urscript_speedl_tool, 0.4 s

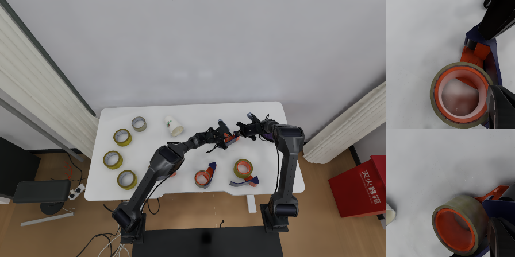R 237 1100 558, -53 81 24, 71 58 -39, 0. L 153 1077 518, 55 75 36, 54 0 -84, 0. Camera 1180, -2 88 47, 100 2 0

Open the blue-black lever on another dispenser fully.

speedl(in_tool([-0.016, 0.025, 0.017, -0.06, -0.04, 0.00]), a=5) # right
rq_move(255) # right
speedl(in_tool([0.072, 0.008, 0.103, 0.00, 0.00, 0.00]), a=5) # left
rq_move(255) # left
